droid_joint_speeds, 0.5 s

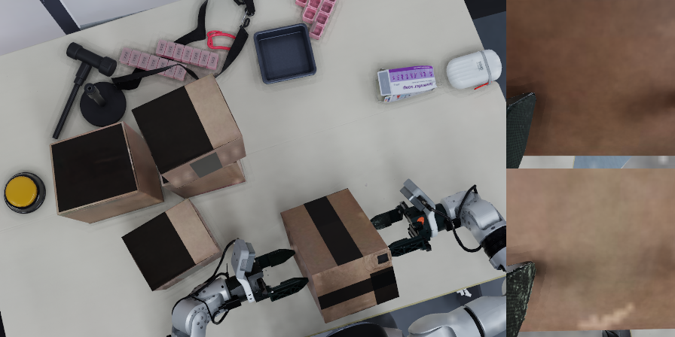R joints -20 -84 31 -2 93 33 78, 193 -133 176, 0 100 0, 61 0 -80, 82. L joints -19 51 -6 -21 -94 59 -34, 193 25 174, 2 -100 -3, -62 -3 78, 82. Camera 200 105 1547, 14 -5 -99, -33 -94 0

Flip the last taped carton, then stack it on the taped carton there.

[0.43, 0.31, -0.38, -0.03, -0.63, -1.41, 0.05, 0.00, 0.27, -0.22, 0.00, -0.22, 1.45, -1.15, -0.77, 0.00]
